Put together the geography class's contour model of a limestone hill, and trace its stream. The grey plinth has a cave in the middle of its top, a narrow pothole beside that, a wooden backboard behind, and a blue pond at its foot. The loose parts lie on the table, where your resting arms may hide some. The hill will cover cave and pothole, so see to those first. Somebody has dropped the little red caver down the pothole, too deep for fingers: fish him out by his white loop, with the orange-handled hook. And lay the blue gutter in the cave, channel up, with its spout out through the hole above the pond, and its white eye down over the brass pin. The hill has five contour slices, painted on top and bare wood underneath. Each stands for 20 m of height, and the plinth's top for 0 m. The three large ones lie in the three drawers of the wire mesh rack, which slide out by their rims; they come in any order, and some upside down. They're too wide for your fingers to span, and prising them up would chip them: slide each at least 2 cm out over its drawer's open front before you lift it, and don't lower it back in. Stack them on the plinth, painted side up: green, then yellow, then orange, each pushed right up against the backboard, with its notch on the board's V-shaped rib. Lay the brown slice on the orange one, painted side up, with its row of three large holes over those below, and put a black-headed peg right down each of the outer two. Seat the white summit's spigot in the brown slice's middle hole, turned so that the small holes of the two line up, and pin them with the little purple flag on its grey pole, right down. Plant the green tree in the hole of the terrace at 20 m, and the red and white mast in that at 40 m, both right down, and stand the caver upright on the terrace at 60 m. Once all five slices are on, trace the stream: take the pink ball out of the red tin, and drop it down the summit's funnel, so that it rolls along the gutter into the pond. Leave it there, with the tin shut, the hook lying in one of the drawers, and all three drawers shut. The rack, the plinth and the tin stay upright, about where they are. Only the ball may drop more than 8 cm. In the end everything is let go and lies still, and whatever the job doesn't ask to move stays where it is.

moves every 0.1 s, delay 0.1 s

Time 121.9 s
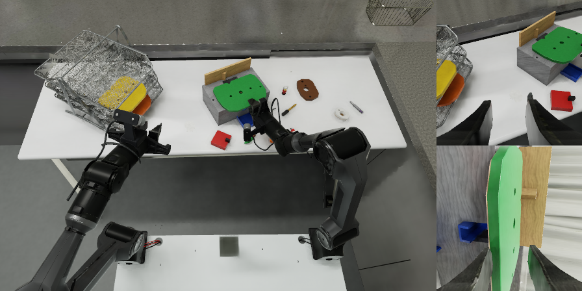C561 R531696404456522587488402518032 L459653351525546585596503471032

R495500515
R494500515
R494501514
R493500514
R494500512
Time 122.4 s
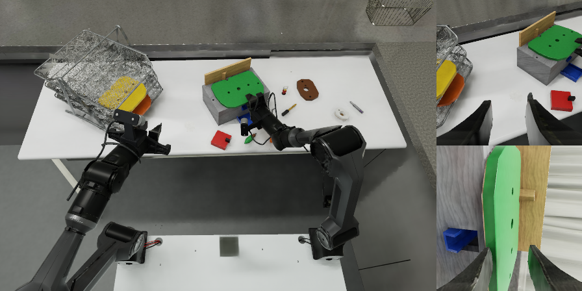C561 R529696409456522587487402518032 L459653351525546585596503471032

R494499511
R495499510
R495498510
R495498508
R496498508
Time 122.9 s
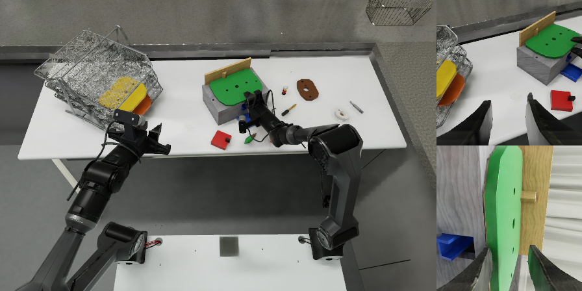C561 R528696411456523587487403519032 L459653351525546585596503471032

R497498507
R497498507
R500498501
R502498496
R503498493
R504498491
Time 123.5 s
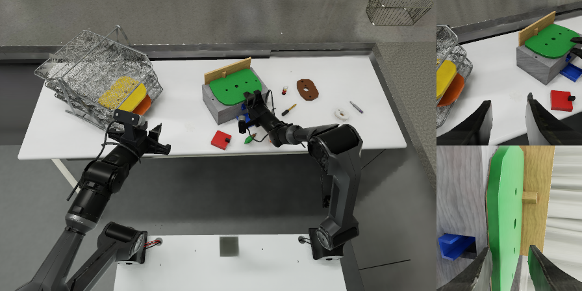C561 R528697411456524587487403520032 L459653351525546585596503471032

R504494492502500502500
R504492493503500502500
R504492493503500502500
R504492493502500502500
R504493494
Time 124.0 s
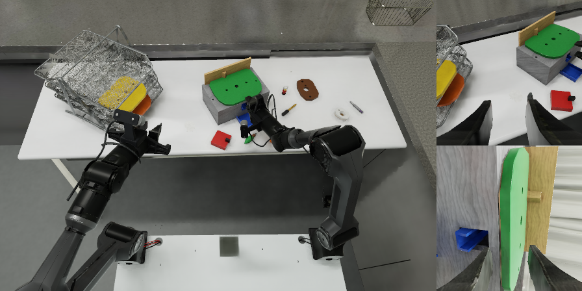C561 R529698407456524587487403520032 L459653351525546585596503471032

R502493497
R501494500
R501494501
R501494501
R501494501
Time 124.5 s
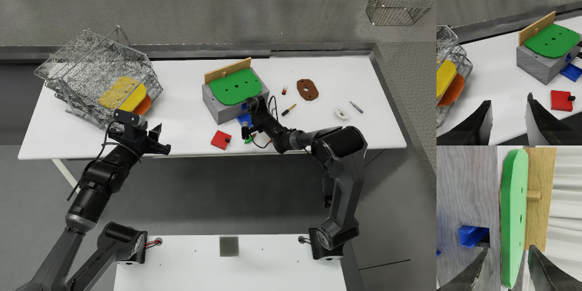C561 R530697405456524587487403520032 L459653351525546585596503471032

R501495501
R501497501
hold
hold
hold
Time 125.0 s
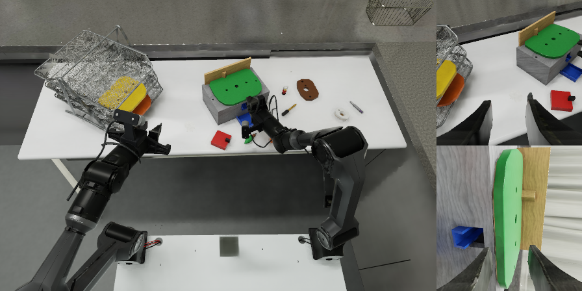C561 R530696406456522587488402519032 L459653351525546585596503471032

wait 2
R506494492494503505500 L498504505498496494500
R513488484488505510500 L496508511497492487500
R517485478484507514500 L495511516496488482500
R519487476481509515500 L495512517496487479500
R519489475481509516500 L495511517497487478500
R520491475481510516500 L494510517497487478500
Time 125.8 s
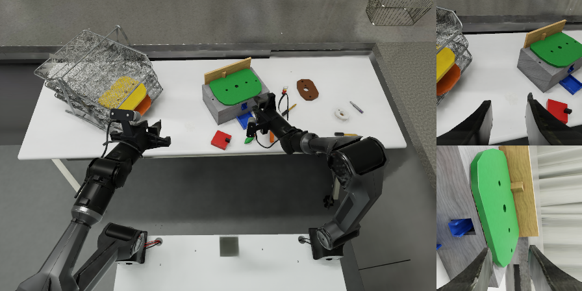C561 R535687398458527587505406532032 L457657356523546586597484483032

R520492475481511517500 L494510517498487479500
R520493475481511517500 L494510517498487479500
R520493475482511517500 L494509516498487479500
R519494475482511517500 L494509516498487479500
R519495475482512518500 L494509517498487478500
